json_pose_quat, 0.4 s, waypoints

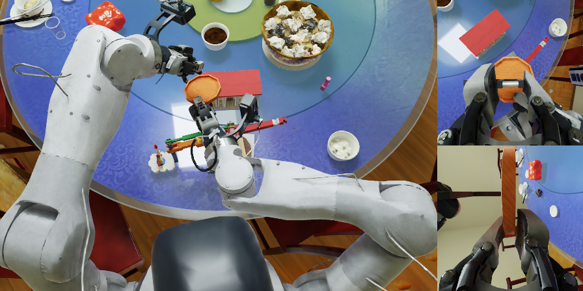R 462 39 391, 91 36 -23, -18 -17 -97, 12. L 515 41 473, 43 -55 -72, -59 -77 24, 30. Camera 58 -22 1139, 36 1 -93, 1 -100 -1
{"right": {"position": [0.462, 0.039, 0.391], "rotation": [0.498, -0.667, 0.411, -0.372], "gripper": 0.012}, "left": {"position": [0.515, 0.041, 0.473], "rotation": [0.222, 0.891, -0.253, 0.304], "gripper": 0.030}}

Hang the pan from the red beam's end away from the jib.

{"right": {"position": [0.461, 0.041, 0.391], "gripper": 0.026}, "left": {"position": [0.515, 0.039, 0.473], "rotation": [0.221, 0.890, -0.254, 0.308], "gripper": 0.000}}
